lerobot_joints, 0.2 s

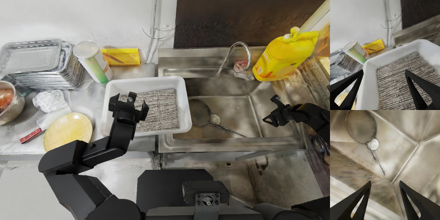R joints -91 79 107 -85 -83 26 53, 416 -466 61, 28 18 -94, 56 -83 1, 65. L joints 52 -50 -54 137 16 46 -82, 422 225 237, 94 0 -35, -12 -94 -32, 99. Camera 128 90 750, 43 -1 -90, -1 -100 1
{"right_j1.pos": -91.2, "right_j2.pos": 78.9, "right_j3.pos": 106.9, "right_j4.pos": -85.1, "right_j5.pos": -83.0, "right_j6.pos": 26.2, "right_j7.pos": 53.1, "right_grip.pos": 65, "left_j1.pos": 51.6, "left_j2.pos": -50.4, "left_j3.pos": -54.0, "left_j4.pos": 136.8, "left_j5.pos": 16.5, "left_j6.pos": 45.8, "left_j7.pos": -82.1, "left_grip.pos": 99}

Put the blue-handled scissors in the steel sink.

{"right_j1.pos": -93.4, "right_j2.pos": 83.1, "right_j3.pos": 105.7, "right_j4.pos": -83.7, "right_j5.pos": -85.2, "right_j6.pos": 25.7, "right_j7.pos": 56.4, "right_grip.pos": 66, "left_j1.pos": 51.2, "left_j2.pos": -50.4, "left_j3.pos": -54.2, "left_j4.pos": 136.9, "left_j5.pos": 16.0, "left_j6.pos": 45.9, "left_j7.pos": -82.1, "left_grip.pos": 99}
